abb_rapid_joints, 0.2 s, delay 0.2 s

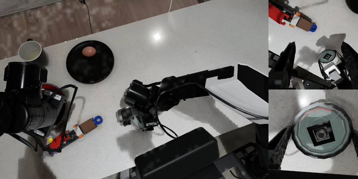R joints 48 117 -84 31 -6 -33, 286 -25 40, 5 24 -97, 98 -22 0, 88. L joints -29 105 -123 79 12 -70, 360 199 221, 21 -8 -97, 67 -71 21, 66. Camera 186 51 718, 29 -13 -95, -41 -91 0
T_ROB_R: MoveAbsJ [48.4,117.1,-83.8,31.2,-5.8,-32.7], vmax, fine, tool0;
T_ROB_R: g_MoveTo 87.6;
T_ROB_L: MoveAbsJ [-29.2,104.8,-123.3,79.2,12.2,-70.0], vmax, fine, tool0;
T_ROB_L: g_MoveTo 65.9;

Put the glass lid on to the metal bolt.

T_ROB_R: MoveAbsJ [48.4,117.1,-83.3,30.7,-5.8,-32.7], vmax, fine, tool0;
T_ROB_R: g_MoveTo 46.3;
T_ROB_L: g_MoveTo 66.4;
